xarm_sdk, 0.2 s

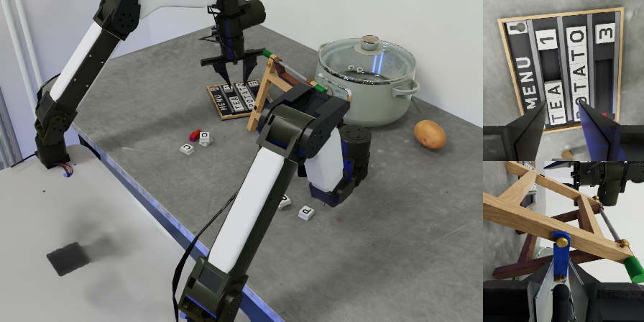R 473 -60 101, 41 91 1, -3 1 100, 15. L 478 236 62, 11 0 -99, 88 -46 10, 34. Camera -263 -715 736, 49 62 -61, 78 -62 0
right.set_servo_cartesian([472.5, -60.4, 100.9, 89.6, 1.8, 155.9])
right.set_gripper_position(149)
left.set_servo_cartesian([478.0, 235.9, 61.9, 174.2, -2.9, 62.5])
left.set_gripper_position(329)

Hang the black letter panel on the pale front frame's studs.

right.set_servo_cartesian([472.5, -60.5, 100.9, 89.6, 1.7, 155.9])
right.set_gripper_position(0)
left.set_servo_cartesian([474.0, 242.4, 57.0, 179.6, 0.0, 67.0])
left.set_gripper_position(339)
